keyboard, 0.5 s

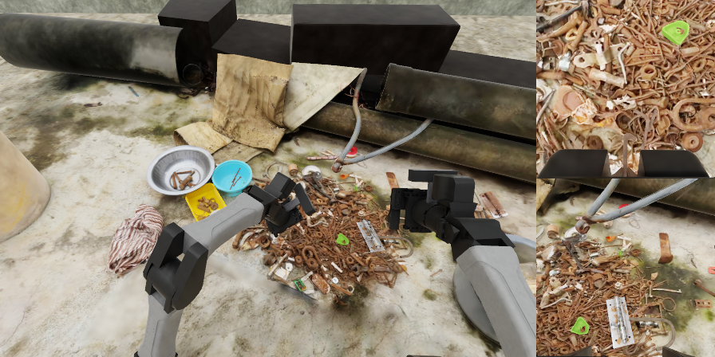R 350 617 377, 2 67 74, 100 0 -2, 74. L 35 769 430, 43 87 23, 34 7 -94, 3. Camera 848, -1 76 64, 100 1 0

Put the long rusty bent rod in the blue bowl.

L> a30 r17 w35 i1 q8 l3 x3
